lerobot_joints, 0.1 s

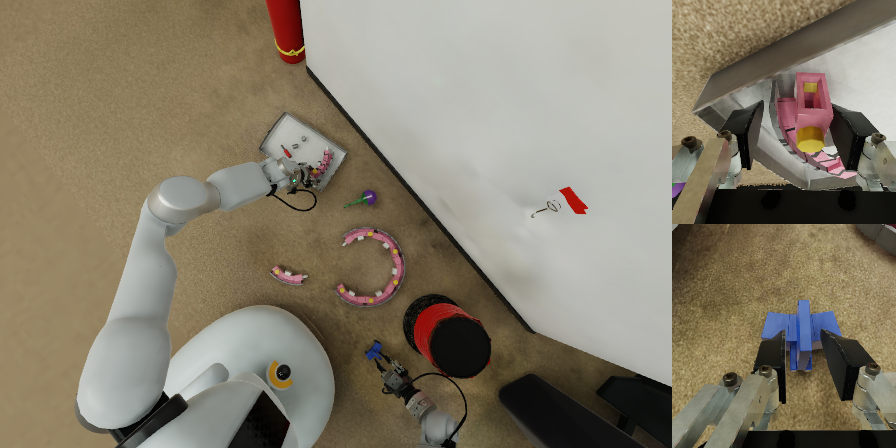R joints -42 39 -23 64 2 30 -50, 236 -247 68, -10 66 -74, 99 15 0, 30. L joints 10 -46 63 -45 99 -11 -8, 499 415 25, 41 -10 -91, 22 98 -1, 51. Camera 382 164 1267, 4 5 -100, 76 -65 0
{"right_j1.pos": -42.4, "right_j2.pos": 39.1, "right_j3.pos": -23.4, "right_j4.pos": 64.5, "right_j5.pos": 1.7, "right_j6.pos": 30.1, "right_j7.pos": -49.5, "right_grip.pos": 31, "left_j1.pos": 10.1, "left_j2.pos": -46.3, "left_j3.pos": 63.3, "left_j4.pos": -45.2, "left_j5.pos": 98.6, "left_j6.pos": -11.4, "left_j7.pos": -7.6, "left_grip.pos": 52}

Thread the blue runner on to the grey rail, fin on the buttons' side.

{"right_j1.pos": -43.3, "right_j2.pos": 34.5, "right_j3.pos": -22.8, "right_j4.pos": 71.6, "right_j5.pos": 1.6, "right_j6.pos": 25.0, "right_j7.pos": -49.1, "right_grip.pos": 32, "left_j1.pos": 9.6, "left_j2.pos": -42.5, "left_j3.pos": 63.2, "left_j4.pos": -51.0, "left_j5.pos": 98.4, "left_j6.pos": -12.2, "left_j7.pos": -5.4, "left_grip.pos": 54}
